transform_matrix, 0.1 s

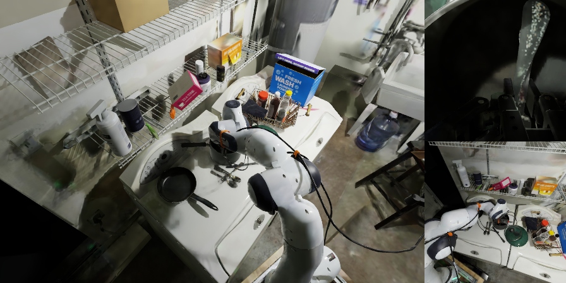R 661 -200 62, 6 0 -100, -33 94 -2, 14. Camera 92 306 1056, 51 -36 -78, -58 -81 0
matrix: -0.941 -0.334 0.061 0.661 -0.334 0.942 0.002 -0.200 -0.059 -0.018 -0.998 0.062; gripper: 0.014

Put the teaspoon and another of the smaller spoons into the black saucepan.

matrix: -0.931 -0.350 0.100 0.667 -0.348 0.937 0.039 -0.198 -0.107 0.001 -0.994 0.042; gripper: 0.004
